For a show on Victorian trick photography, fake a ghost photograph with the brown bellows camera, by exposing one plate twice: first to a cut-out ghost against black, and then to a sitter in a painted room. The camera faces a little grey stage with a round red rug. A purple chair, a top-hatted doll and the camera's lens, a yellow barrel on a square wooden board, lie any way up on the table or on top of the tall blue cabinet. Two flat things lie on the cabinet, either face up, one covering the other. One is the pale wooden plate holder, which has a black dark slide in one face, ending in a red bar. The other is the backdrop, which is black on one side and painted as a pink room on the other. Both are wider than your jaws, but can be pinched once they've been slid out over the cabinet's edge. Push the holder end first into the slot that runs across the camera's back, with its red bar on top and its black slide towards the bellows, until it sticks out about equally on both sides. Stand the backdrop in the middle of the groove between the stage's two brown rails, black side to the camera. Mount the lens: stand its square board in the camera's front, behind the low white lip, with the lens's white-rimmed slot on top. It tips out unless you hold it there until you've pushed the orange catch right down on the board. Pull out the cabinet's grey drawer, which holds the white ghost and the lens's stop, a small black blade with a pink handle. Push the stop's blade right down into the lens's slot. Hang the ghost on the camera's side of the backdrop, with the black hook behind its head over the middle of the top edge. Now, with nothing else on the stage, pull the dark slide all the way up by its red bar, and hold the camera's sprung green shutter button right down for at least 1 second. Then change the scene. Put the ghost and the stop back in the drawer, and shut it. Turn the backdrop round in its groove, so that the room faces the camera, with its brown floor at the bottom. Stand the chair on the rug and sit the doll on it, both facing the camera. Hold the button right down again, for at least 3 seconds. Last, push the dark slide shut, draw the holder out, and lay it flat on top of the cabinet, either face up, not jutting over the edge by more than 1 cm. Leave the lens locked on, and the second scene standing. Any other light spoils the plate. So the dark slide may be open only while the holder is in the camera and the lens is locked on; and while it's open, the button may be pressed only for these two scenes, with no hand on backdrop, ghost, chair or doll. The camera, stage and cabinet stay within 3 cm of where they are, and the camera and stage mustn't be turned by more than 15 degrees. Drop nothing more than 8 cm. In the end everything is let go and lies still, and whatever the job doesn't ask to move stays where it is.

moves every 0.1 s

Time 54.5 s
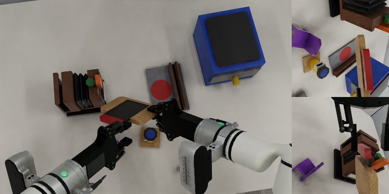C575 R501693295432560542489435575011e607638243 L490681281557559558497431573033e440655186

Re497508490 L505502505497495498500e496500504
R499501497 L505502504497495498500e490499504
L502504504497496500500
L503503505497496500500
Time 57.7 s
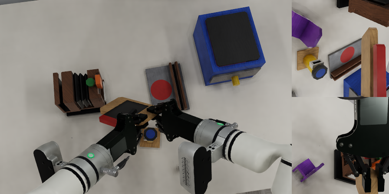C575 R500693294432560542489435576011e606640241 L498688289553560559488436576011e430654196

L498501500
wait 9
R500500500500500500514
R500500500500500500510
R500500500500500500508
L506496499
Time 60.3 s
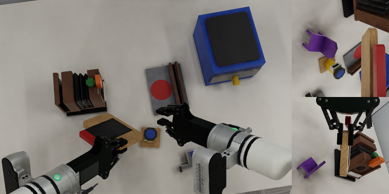C575 R506689291432561542490436576020e611637237 L486686275562562548508434575011e407638191

L474499482500511507490e474470500
L475498481500515508490e476470506
L475499485500516510490
L476500489499515511490
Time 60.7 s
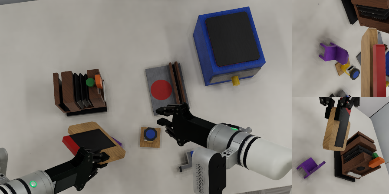C575 R505689291432560542490436576020e611637237 L477686267563569535531436571011e398626194

L480500494500516511490
L482501497500516512490
L484503499500515512490
L485503501501515512490
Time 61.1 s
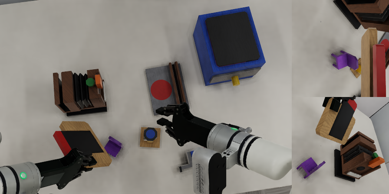C575 R506689291432560542490436576020e611637237 L471687266557579521555444561011e394619205

L486506501500514513490
L487507503500514514490
Re498503496 L487508505501514514490
Re498504496 L487508506501514514490
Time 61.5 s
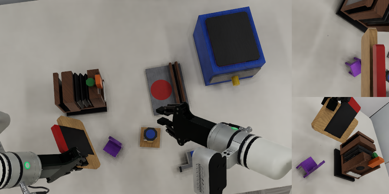C575 R506689291432560542489435576020e611638236 L465690266545589510576456549011e394615218

L488511505501514514490
L489512506501514514490
L489513505500513515490
L489514506501512515490
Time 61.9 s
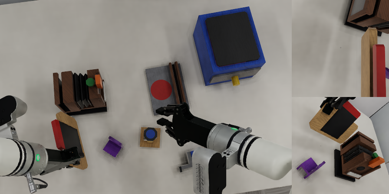C575 R505689291432560542490436576020e611638236 L460696267526596503591474533011e398613230

L491514506501512514490e516506525
L492514505501510512490
L494511503501508509490
L495509502500506507490
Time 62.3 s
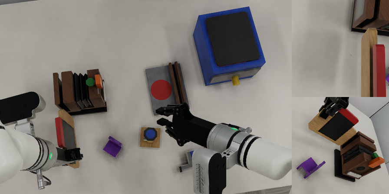C575 R505689291432560542490436576020e610638236 L457701268511599501597489521011e404615238

L495507503500504506490
L496506502500503505490
L496505502500503504490
L497505502501503504490
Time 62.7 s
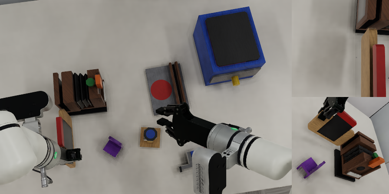C575 R506689291432560542490436576020e610638236 L455704269505600501599495516011e406616241

L497505502501503504490
L497505501500503504490
L498503501500502503490
hold
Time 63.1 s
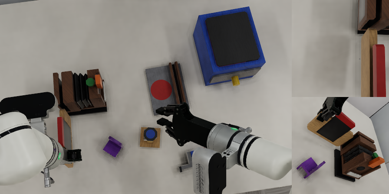C575 R506689291432560542490436576020e610638236 L454705269500600501599499513011e408616243

hold
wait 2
L500501499
L500501498
L500501502
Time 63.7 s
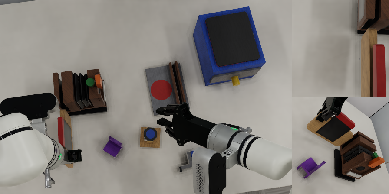C575 R506689291432560542490436576020e610638236 L454706269500600501599500513011e408617243

L499500507501500500490
L499499510
L499499511502500500490
L499499512
